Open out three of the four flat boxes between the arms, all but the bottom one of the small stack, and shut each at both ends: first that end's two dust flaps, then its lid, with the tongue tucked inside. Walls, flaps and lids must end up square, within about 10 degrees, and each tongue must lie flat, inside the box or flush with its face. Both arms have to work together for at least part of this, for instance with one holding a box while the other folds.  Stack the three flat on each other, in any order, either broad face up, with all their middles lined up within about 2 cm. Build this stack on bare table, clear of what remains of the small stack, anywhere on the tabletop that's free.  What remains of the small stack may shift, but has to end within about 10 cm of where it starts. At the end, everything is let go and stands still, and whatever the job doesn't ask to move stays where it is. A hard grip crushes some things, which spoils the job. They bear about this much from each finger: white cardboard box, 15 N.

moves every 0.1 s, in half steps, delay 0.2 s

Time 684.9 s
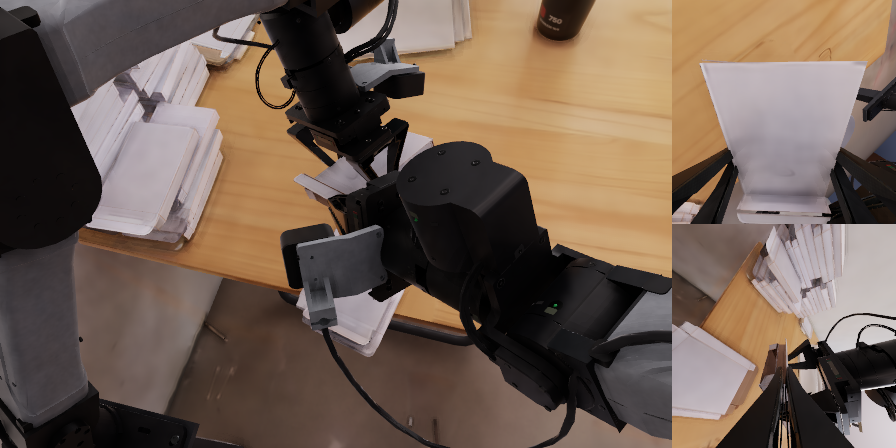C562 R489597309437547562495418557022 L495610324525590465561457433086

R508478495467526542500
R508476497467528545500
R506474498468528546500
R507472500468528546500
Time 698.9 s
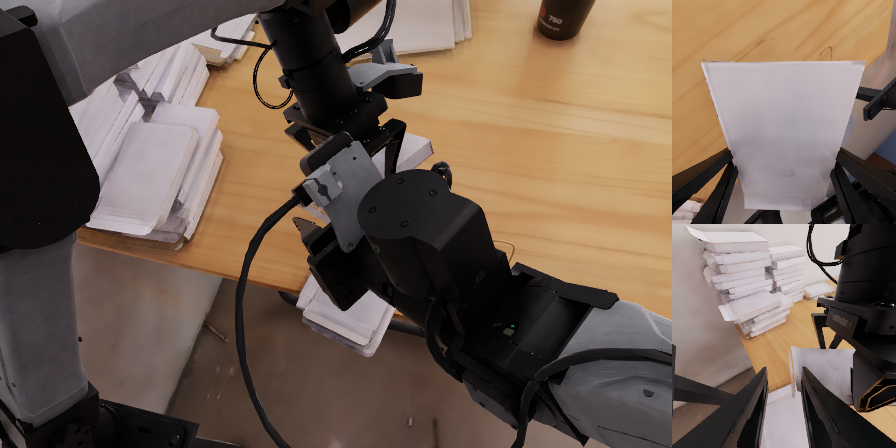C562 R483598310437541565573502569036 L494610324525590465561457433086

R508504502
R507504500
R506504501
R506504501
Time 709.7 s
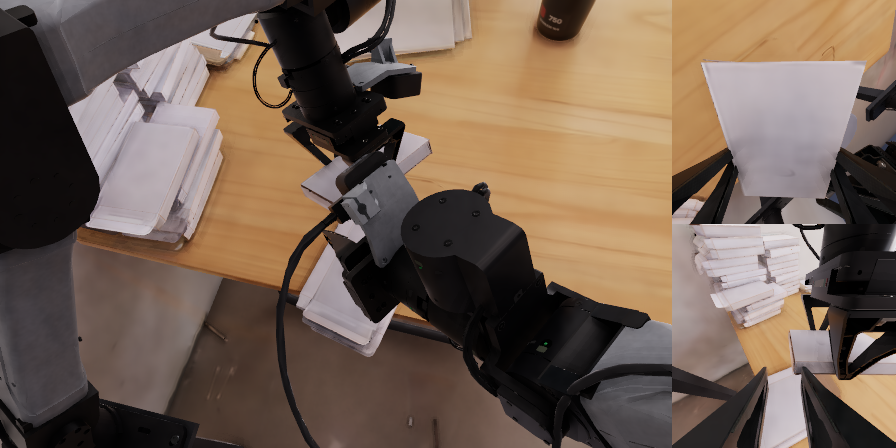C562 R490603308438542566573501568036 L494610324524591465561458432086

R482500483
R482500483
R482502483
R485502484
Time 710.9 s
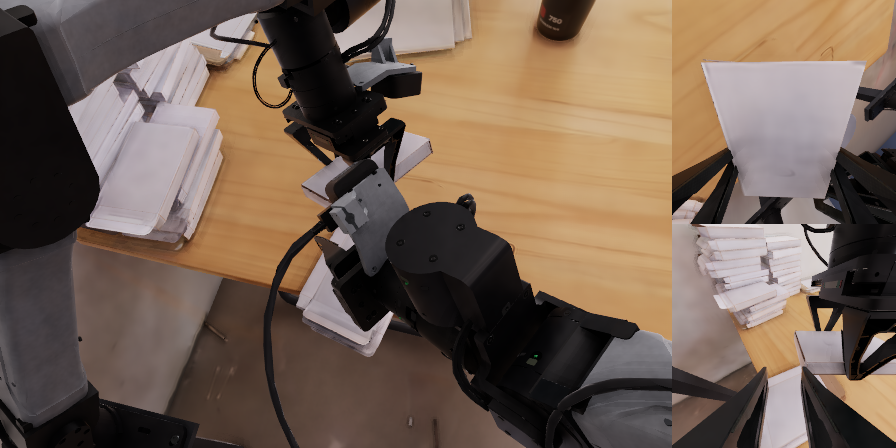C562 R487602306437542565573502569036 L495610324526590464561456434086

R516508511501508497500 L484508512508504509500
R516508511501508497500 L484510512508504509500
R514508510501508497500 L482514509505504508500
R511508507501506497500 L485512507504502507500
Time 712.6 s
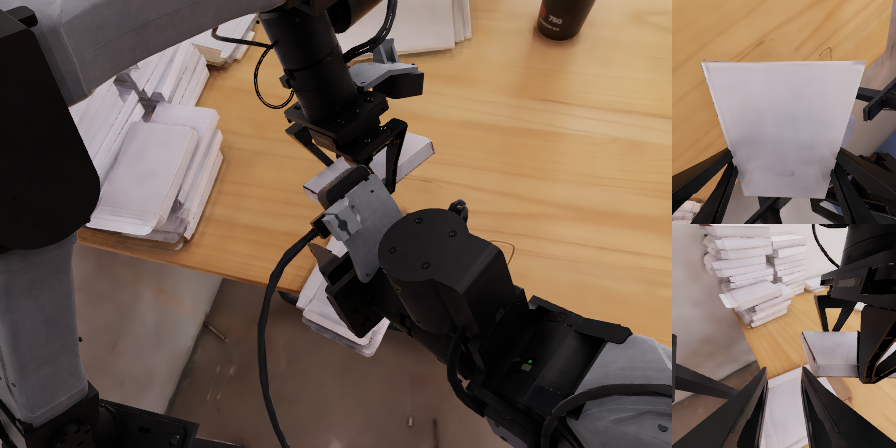C562 R486603305437542565573502569036 L494610324525590465561457433086

hold
R502506496
R505516492
R507524496
R504528500
R505528508
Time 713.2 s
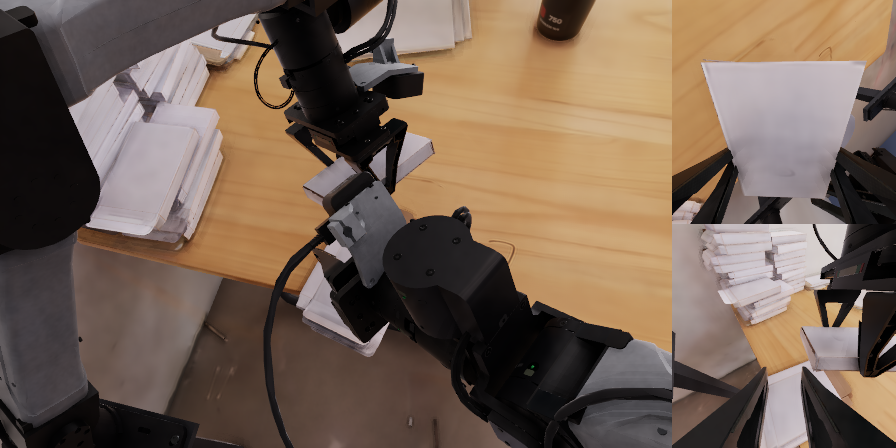C562 R487605304437542565573502569036 L494610324525590465561457433086

R507526512
R506516510
R503508508
R502504506500494500500
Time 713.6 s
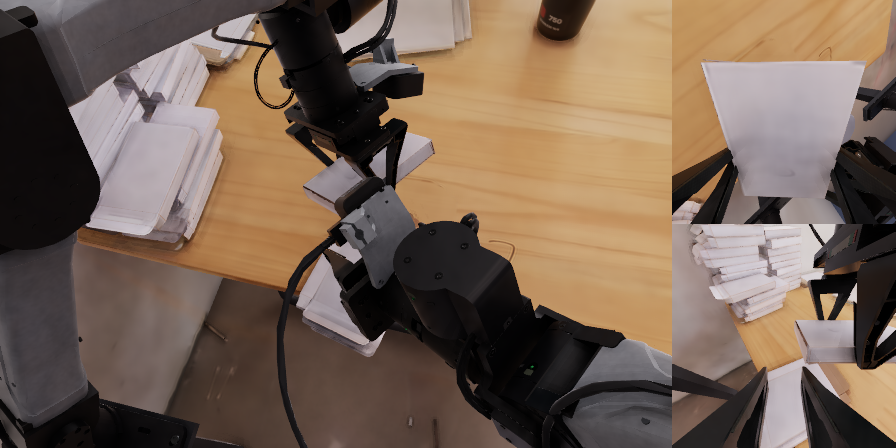C562 R490608306439542567574502567036 L495610324525590465561457433086

R500504504500494500500
R497500502502494499500
R491496501502492499500
R491494501502492499500
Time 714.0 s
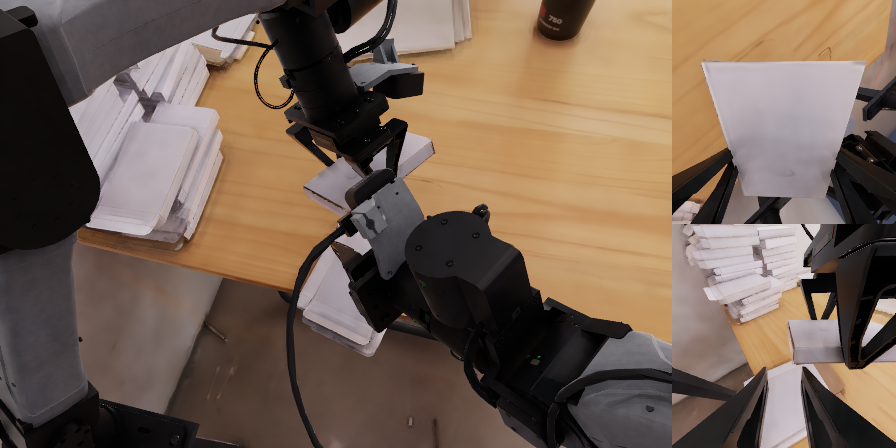C562 R491608308439542567575503566036 L495610324525590465561457433086

R489490502502494499500
R488490500503494498500
R488486503504494500500
R486484504506494501500
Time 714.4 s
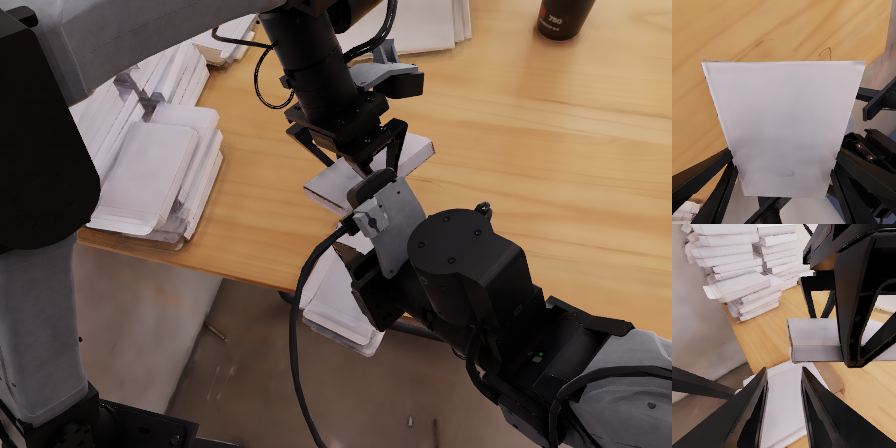C562 R492609308439544566575504567036 L495610324525590465561457433086

R486484504506494501500
R485484502506494501500
R485484502504494500500
R488484503506494501500
R488486503
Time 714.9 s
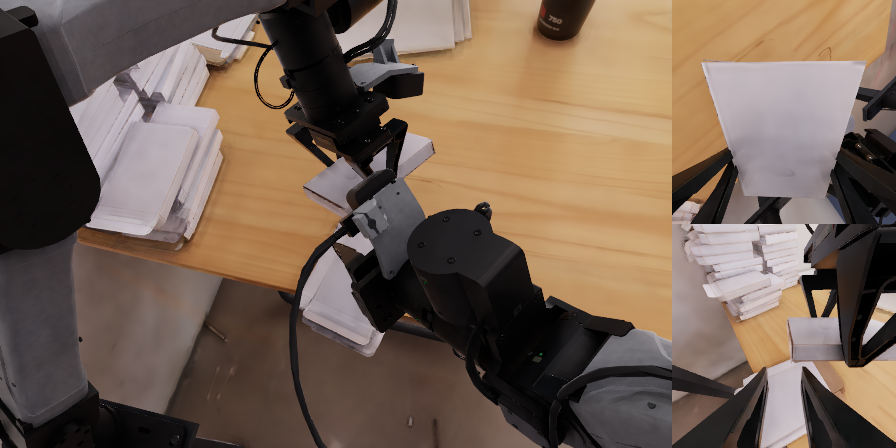C562 R492609307439544566574503567036 L495610324525590465561457433086

R492490503
R493492504
R495494503
R497496502
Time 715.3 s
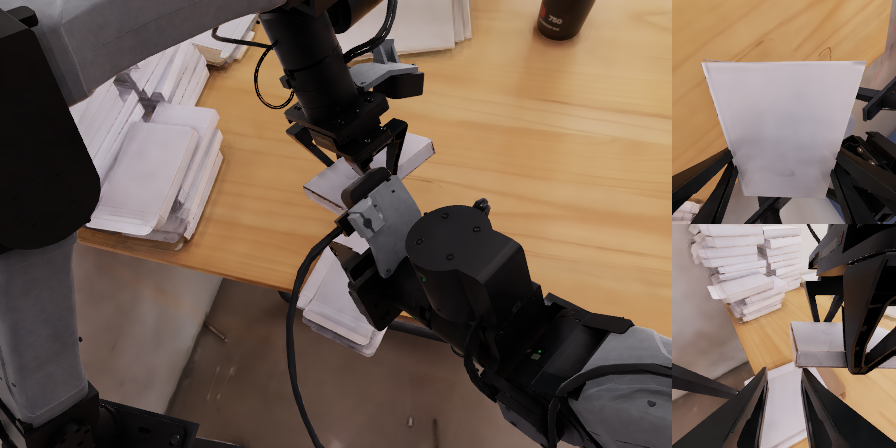C562 R491608308437543565573502569036 L495610324525590465561457433086

R497496502
R497496502
R498496501
R498496501
R498494501
R498496501
R498494501
R498496501
R498496501
R498492501
R498490504
R498488504
R495486503
R494486502
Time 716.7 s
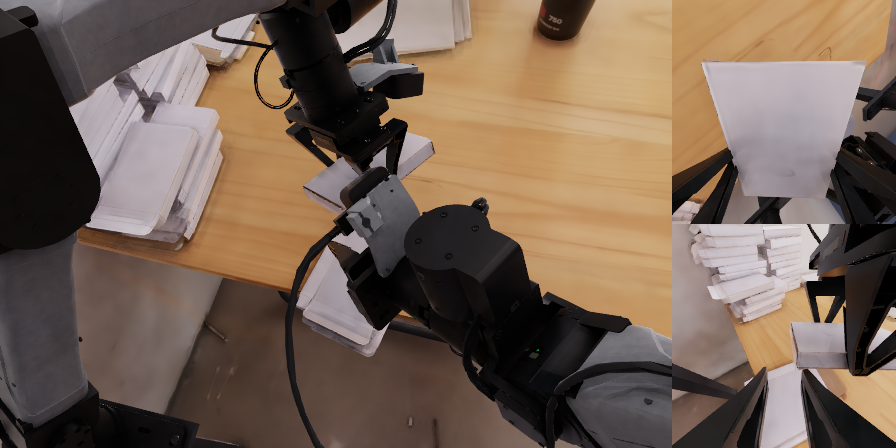C562 R490608308437543565573502569036 L495610324525590465561457433086

R493486500
R492486498
R492486498
R491486496
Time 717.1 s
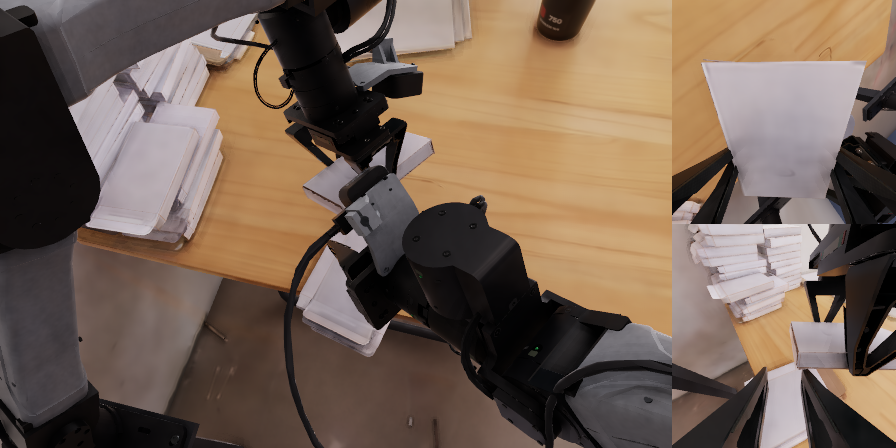C562 R490608308437543565573502569036 L494610324525590465561457433086

R488486496
R486486492
R486486492
R483486492
R482486490
R482486490
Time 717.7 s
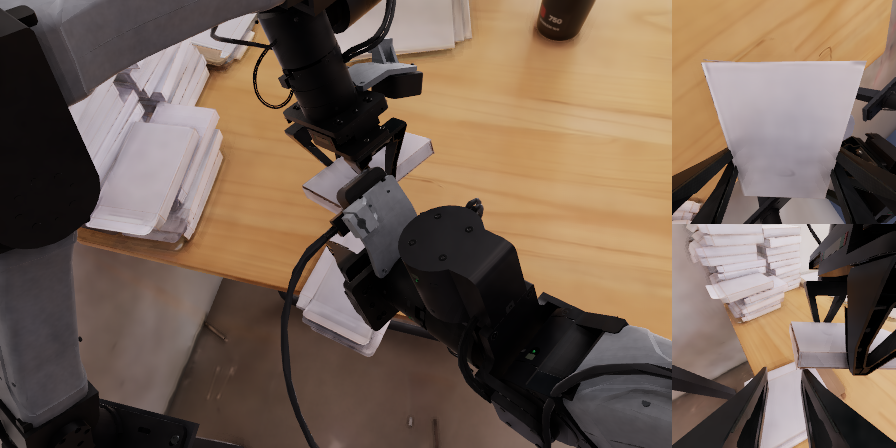C562 R490608308438543566573501568036 L494610324525590464561457433086

R482486490
R485486491
R485486491
R486486492
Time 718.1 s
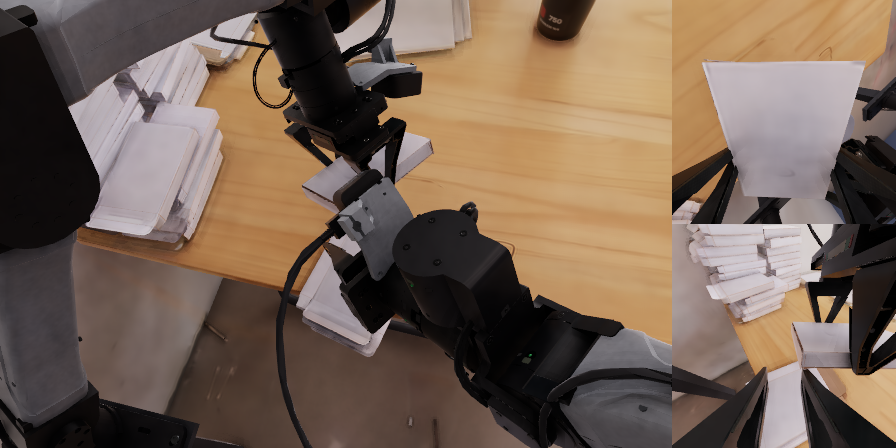C562 R489607307439543566574501568036 L494610324525590465561457433086

R486488492
R486488492
R490490495
R498498497
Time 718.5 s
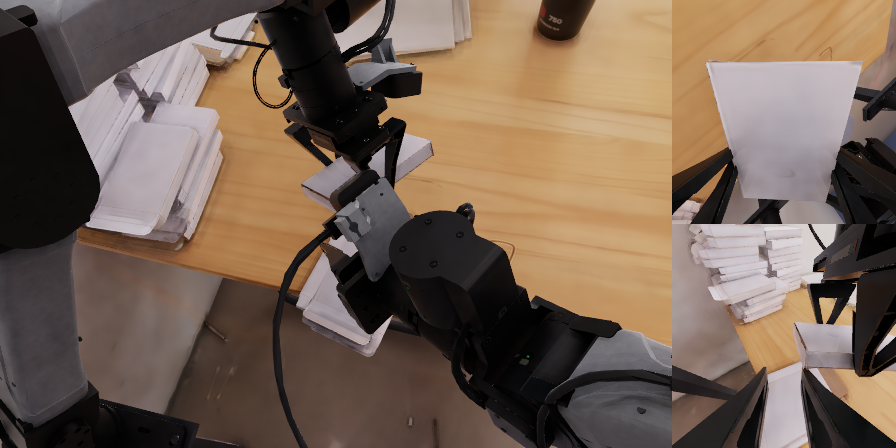C562 R488607307438542566573501568036 L494610324525590465561457433086

R506506498
R511514495496502498500
R511514495
R511514495
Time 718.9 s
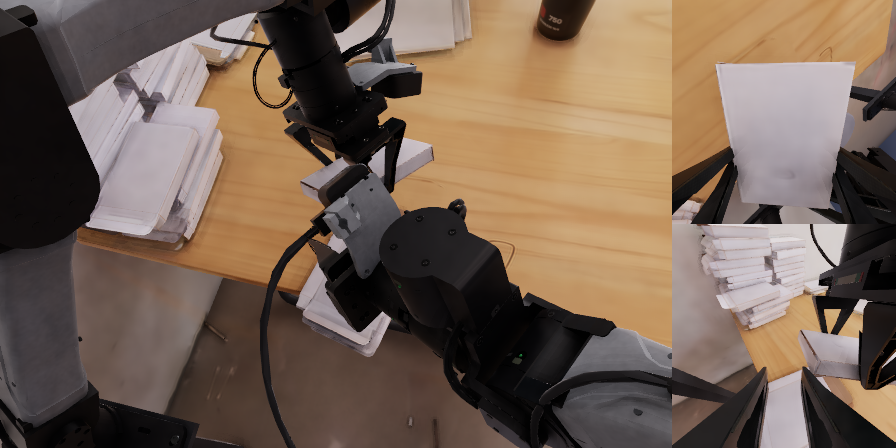C562 R486604307436540566572502569036 L494610324525590465561457433086

R511514495
R511514495
R510512496
R508508497
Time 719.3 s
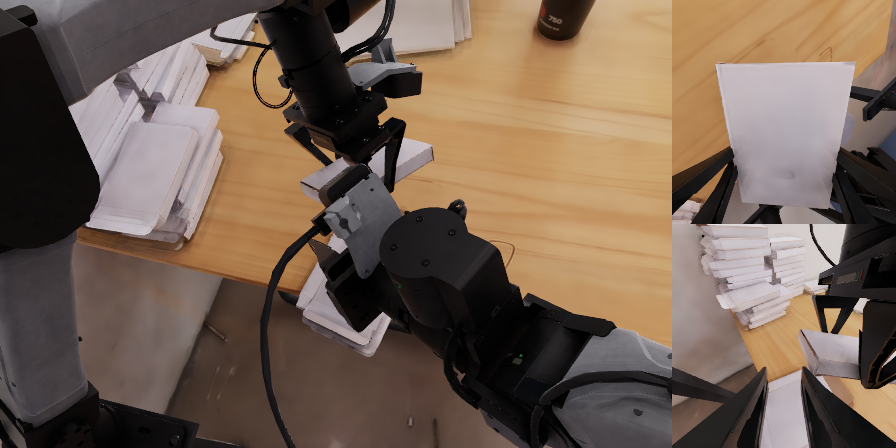C562 R486604307437541566573502569036 L494610324525590465561457433086

R504502500
R504502500
hold
hold
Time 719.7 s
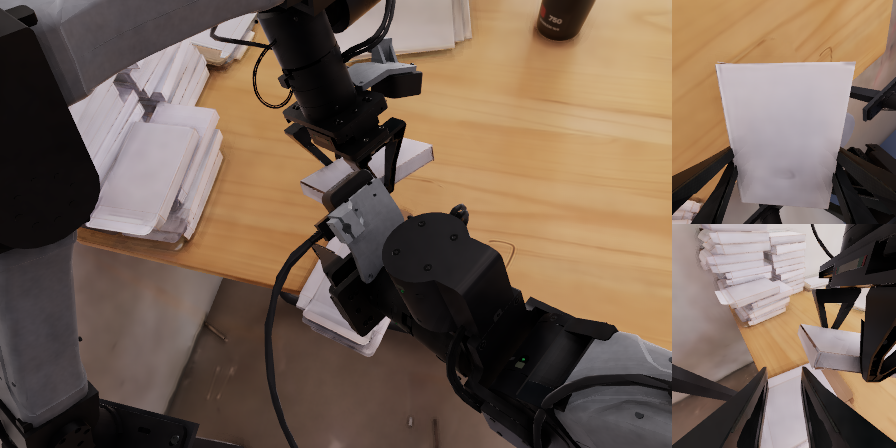C562 R487606306437541566573502569036 L494610324525590465561457433086

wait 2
R506500494
R511498488
R522498482
R529496479
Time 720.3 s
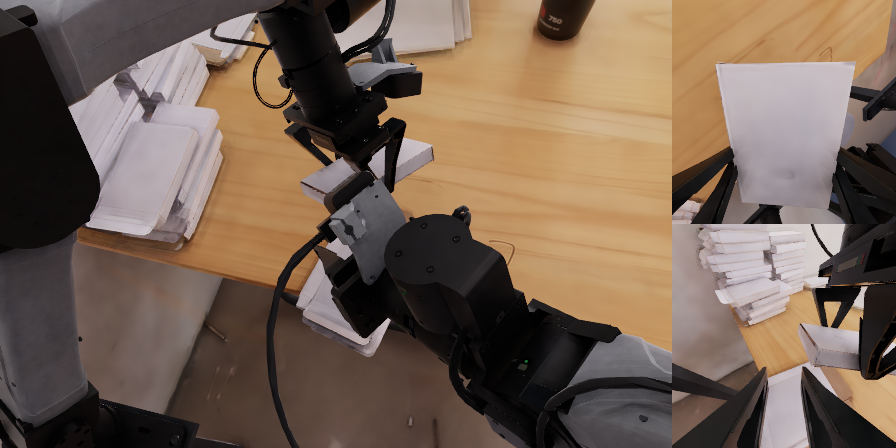C562 R488606305437542565573502569036 L494610324525590465561457433086

R542504492
R549508509
R557512535
R555506546
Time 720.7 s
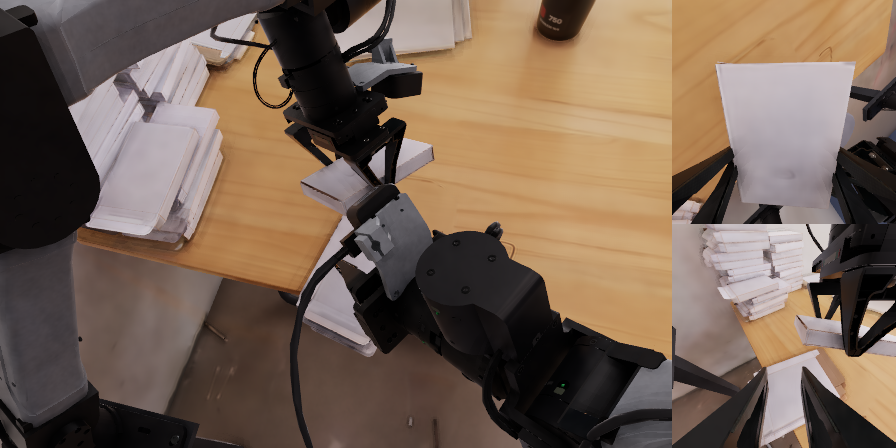C562 R493606302437542566573503568036 L494610324525590465561457433086

R535500532503494501500
R524500527503490498500
R517502527503490498500
R519502530503492498500
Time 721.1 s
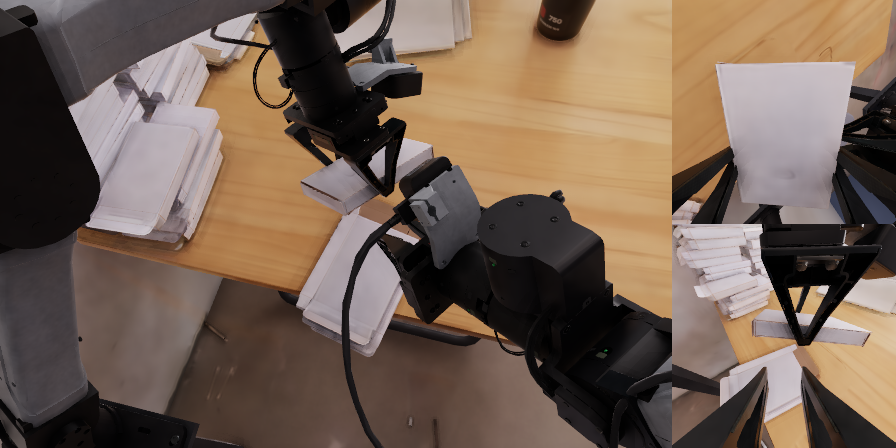C562 R503607309439543567575504566036 L494610324525590465561457433086

R508504523503492498500
R493508523503492498500
R486510526503494498500
R483508530503494498500
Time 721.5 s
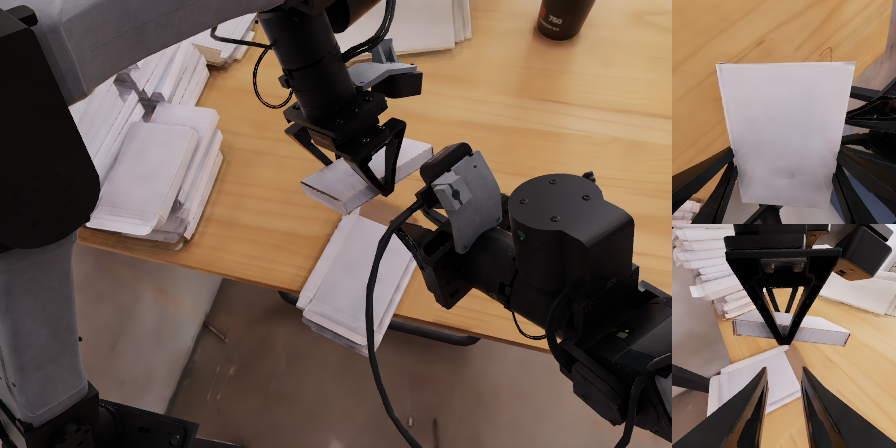C562 R507607312438543566575504567036 L494610324525590465561457433086

R484498531504496500500
R482492531506496501500
R480494532506496501500
R478496533507498500500
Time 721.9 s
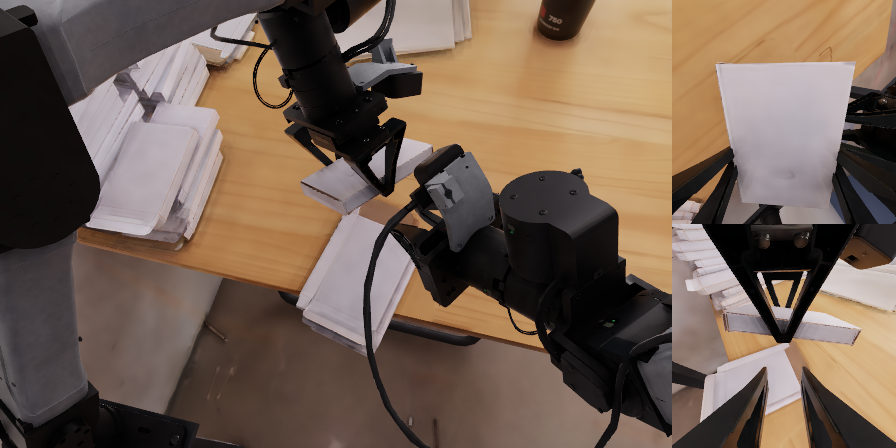C562 R506610313438544565574504567036 L494610324525590465561457433086

R479498530507498500500
R483496525506498501500
R486494523
R487492520
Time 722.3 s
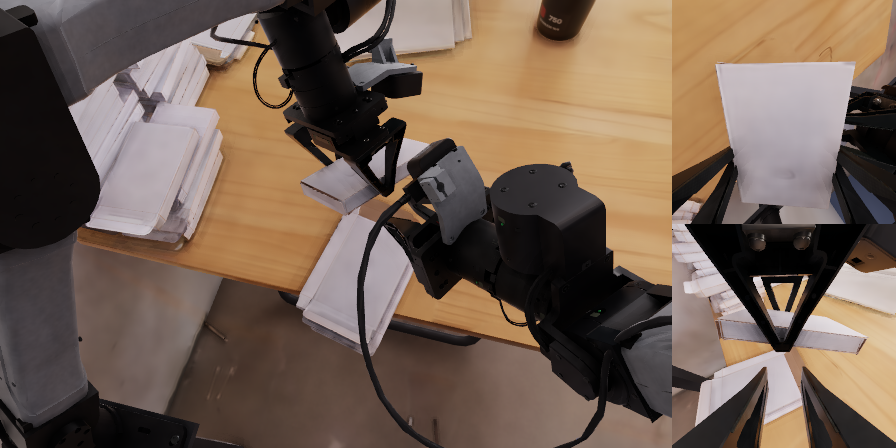C562 R505611315438544565573504568036 L494610324525590465561457433086

R487492520
R487494517
R487494517
R491496513
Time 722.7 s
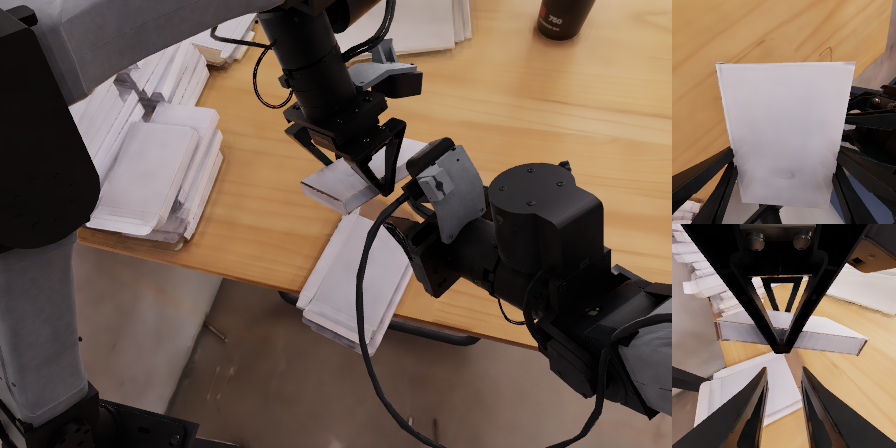C562 R504610316437543565573504568036 L494610324525590465561457433086

R494498509
R496498505
hold
hold
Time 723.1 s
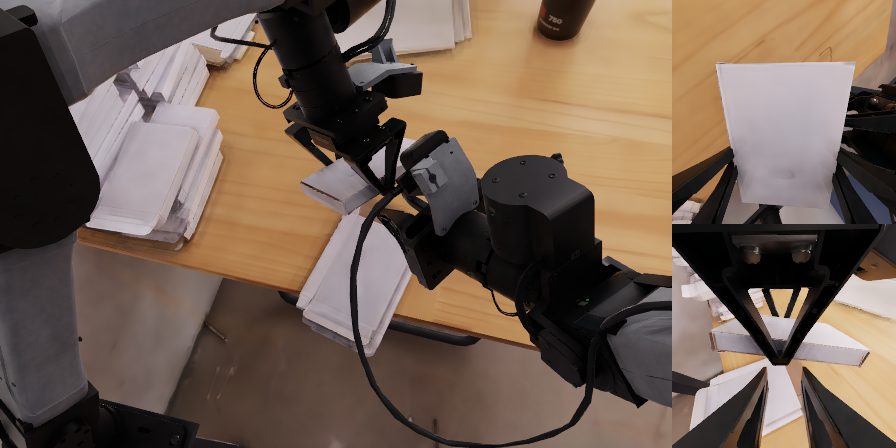C562 R503610318437542565573504568036 L494610324525590465561457433086

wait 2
R508498490
R519494481
R531486466
R546478452
R547482454489512498500 L492504521511494507500
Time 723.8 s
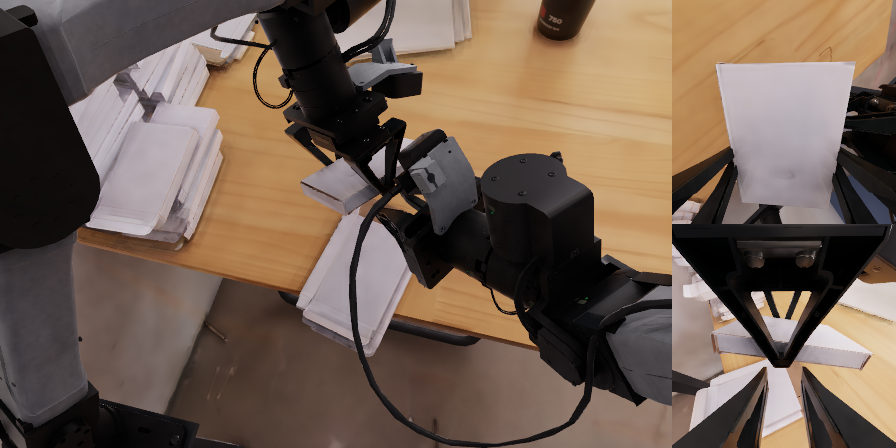C562 R503609318437542565573503569036 L494610324525590465561457433086

R542490462477522498500 L486510545523486514500
R542498469471528499500 L475518568529482520500
R544490477472534501500 L463522580529480524500
R534478483481532503500 L461522577526482522500
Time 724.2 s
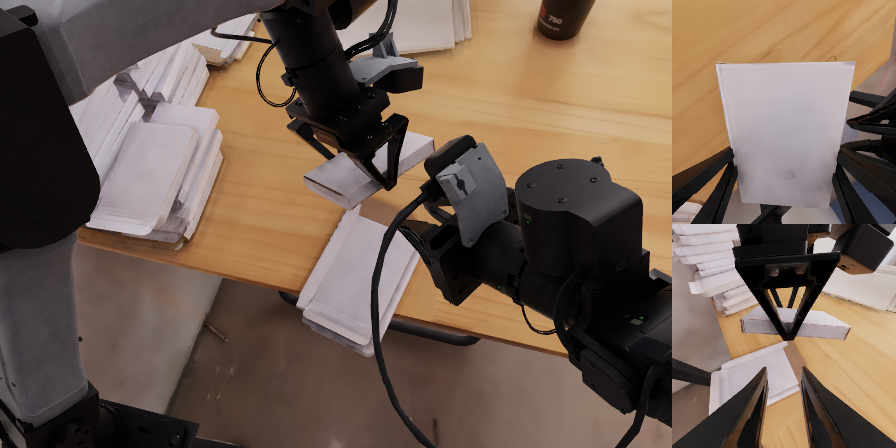C562 R510607311440549564575506565036 L495611327525592471563462432086

R530466488484532505500 L460528587528480522500
R532466487483532506500 L459530597532478520500
R532470487484530505500 L461524591531480518500
R531470485484532505500 L459536581530480521500
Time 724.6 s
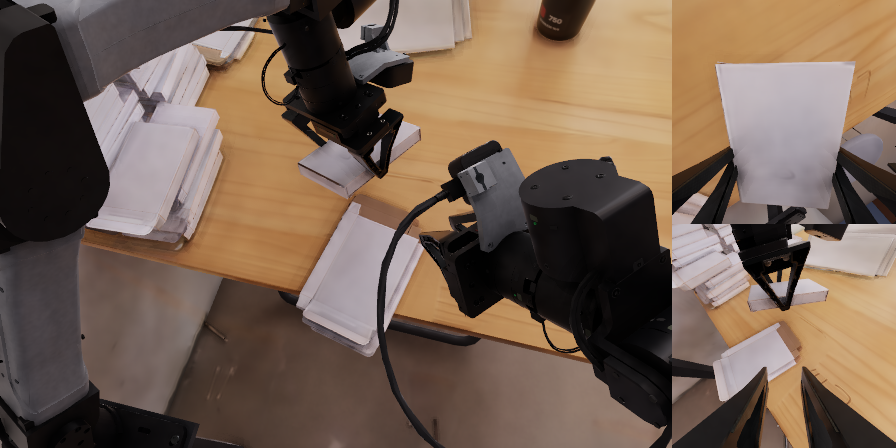C562 R516608307451560563584513553036 L492617337518597484570476433086

R533472484482534505500 L460550575531478523500
R528472485484532505500 L458554560526480522500
R531470482483534506500 L456560539513484520500
R539474475479536504500 L462558529508488516500
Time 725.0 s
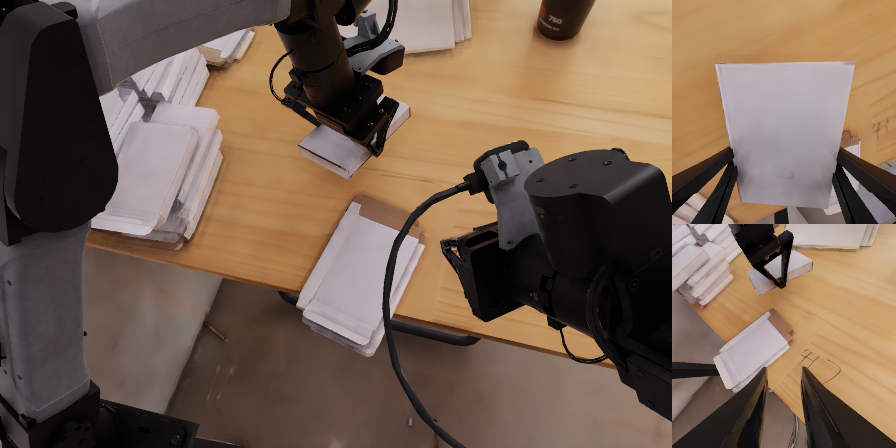C562 R521607304460569560590518540036 L490623348514599501576490436086

R542474473476540503500 L469546522505490511500
R542476473476544503500 L473536517504492510500
R541482472476544503500 L475524516503492508500
R537488472479544504500 L476518515504494507500
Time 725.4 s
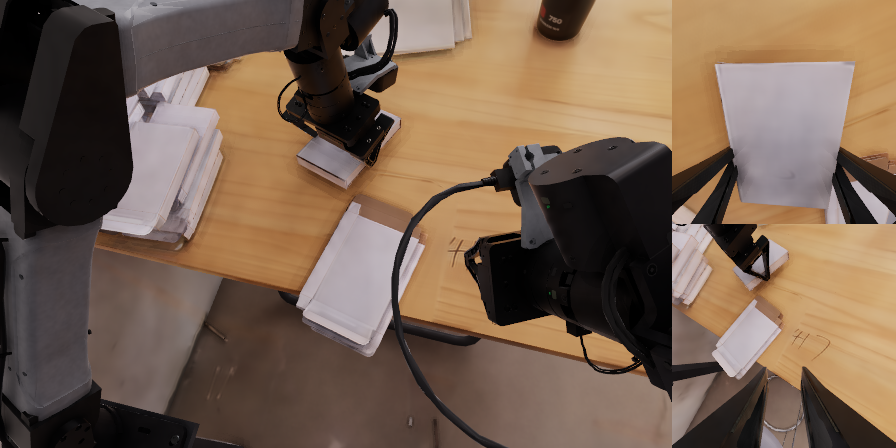C562 R527606298471580552596522520036 L488632350509600504579496438086

R529488482486534504500 L476512515504494507500
R518496487490532504500 L474512512503494508500
R511502488489528502500 L474510512502494506500
R509508487488526500500 L474510512502494506500
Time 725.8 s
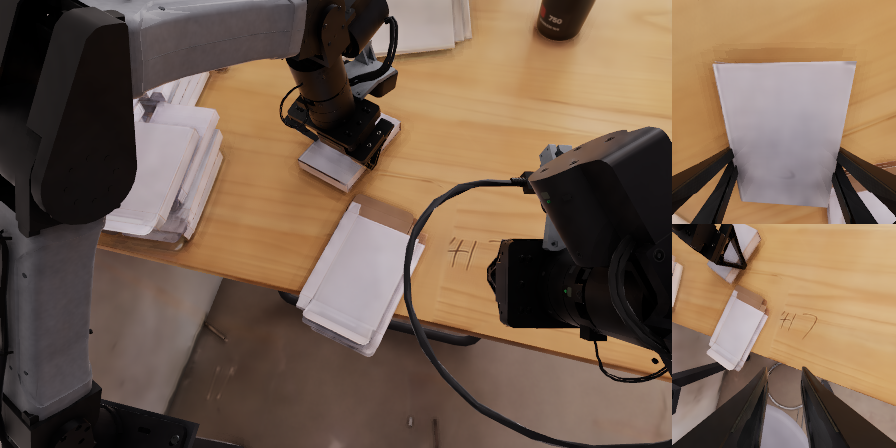C562 R531607294478586546597523503036 L488633351509599505579496438086

R504512488487524499500 L476510511503494508500
R505512490491518496500 L476510511501494509500
R504512491488522496500 L476508511500494507514
R502510492483526496500 L478508509502494506512
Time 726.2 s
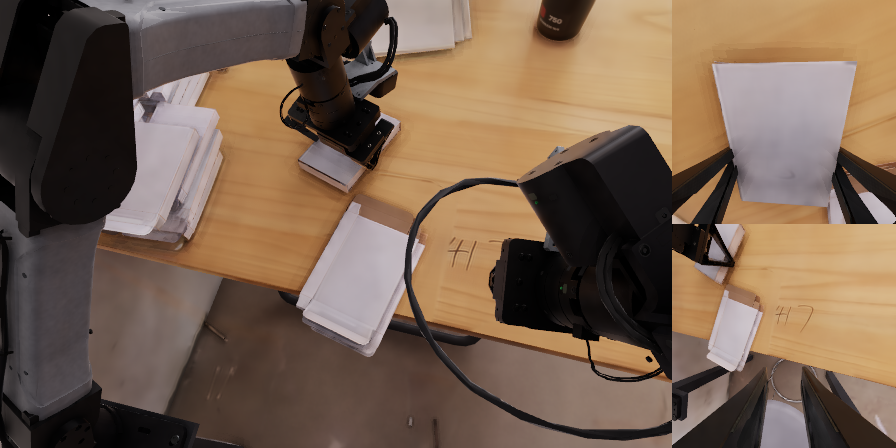C562 R531608292481589542597524492036 L488634351509599505579496438086

R498512494481528496500 L483506506500496504507
R502508496486522497500
R504504495494516499500 L508496495
R506498494499510498500 L508496495
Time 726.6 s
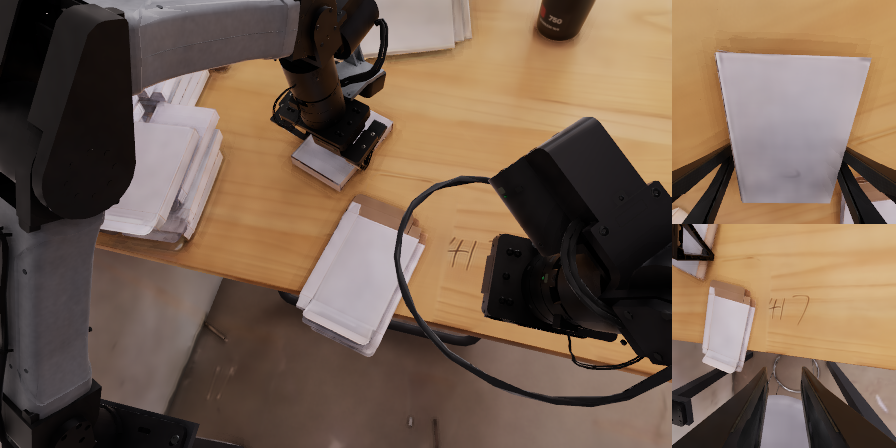C562 R531610291486593535596521481036 L484635353505600506581500441097

R506498494501506497500 L508496497
R506498494501506497500 L507496496
R506498494 L508496497
R507498496 L506496498
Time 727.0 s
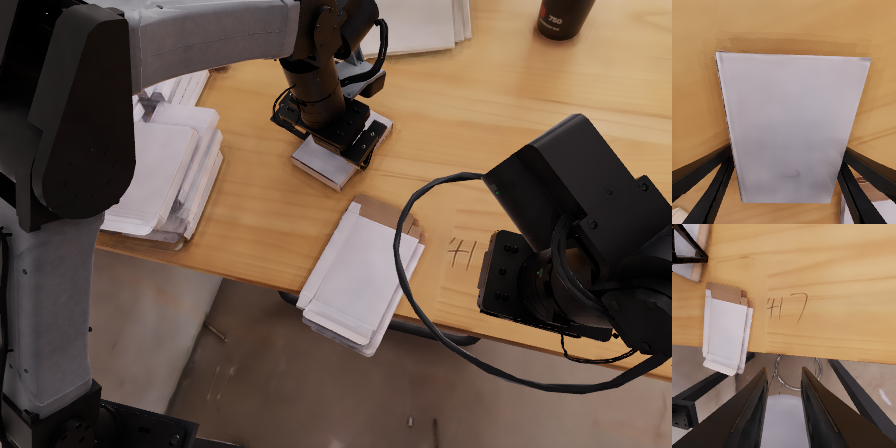C562 R531611291487593534595522477036 L484635353505600506581500441097

R506498498 L504496500
R504496500 L504498500
R503498498 L504496500
L504496500
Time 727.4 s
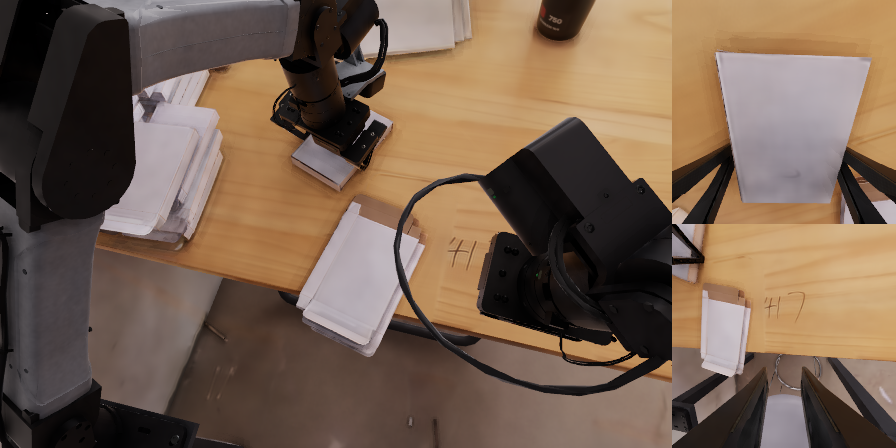C562 R531611291489593534595520475036 L484635353505600506581500441097

L503496501
L503496501
L503496501
L503496501
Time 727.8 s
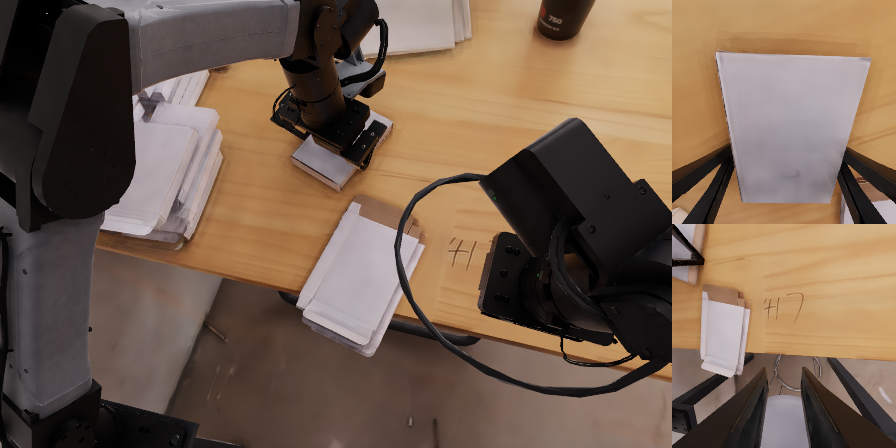C562 R531611291489593534595520475036 L484635353505600506581500441097

L503496501
hold
R501502497487510499500 L503498501500500500495
R501504497476520499500 L503498501500500500495
R494500506482518502500 L504496502502500499495
R489502512490512504500 L504496502502500499495
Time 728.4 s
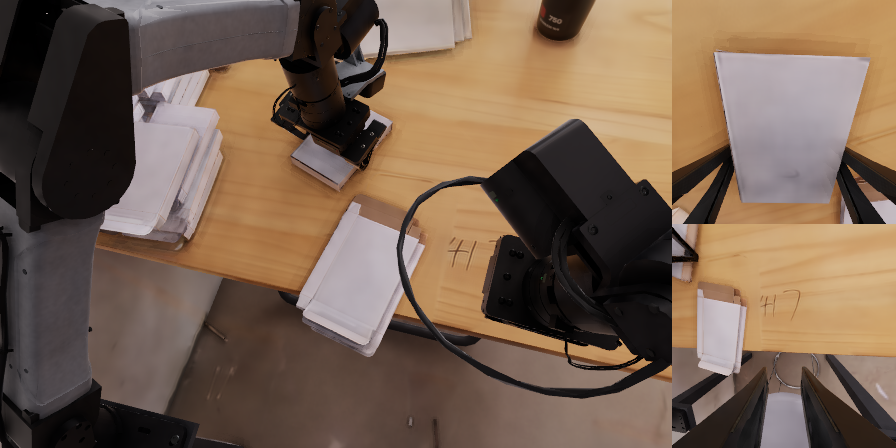C562 R533611289491595531595518472036 L484635353505600506581500441094

R493504507493508504500 L503498501502500499495
R494504509495504503500 L503498501500500500495
R494504506495504503500 L503498501500500500495
R493504507 L503498501
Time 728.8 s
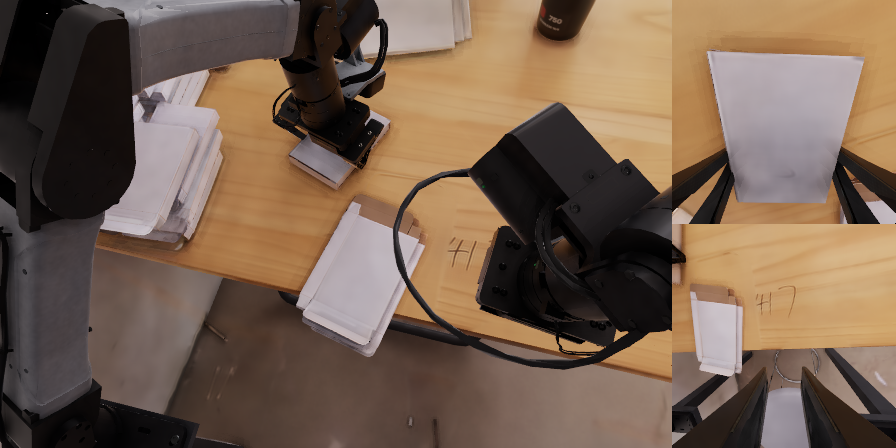C562 R532610289493596527593516467036 L484635353505600506581500441088

R496504505 L502498503
R498502504 L501498502500500500507
hold
hold
